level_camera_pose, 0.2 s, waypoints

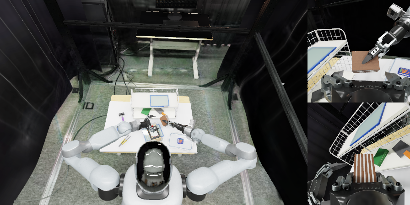R 106 1238 672, -78 30 55, 53 77 34, 44. L 51 1221 652, 83 40 39, 35 19 -92, 100. Camera 1406, 1 82 57, 100 -1 0
R527809418422530555553577534044 L513805413583540539535519408100

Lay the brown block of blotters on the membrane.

R527809418422530555553577534030 L515804413583538540537516409101
